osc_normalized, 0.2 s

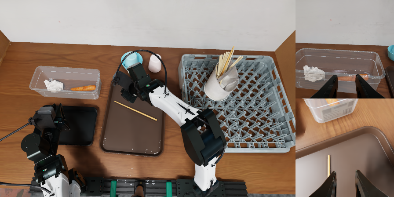R 400 92 124, 33 57 -75, 90 -43 7, 19. L 271 323 217, 99 6 -9, 6 -100 0, 20. Camera 8 -4 869, 43 -2 -90, 2 -100 3

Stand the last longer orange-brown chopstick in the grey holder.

[-0.010, 0.164, -0.220, -0.094, 0.091, 0.052, 0.57, 0.000, 0.000, 0.000, 0.000, 0.000, 0.000, 0.57]
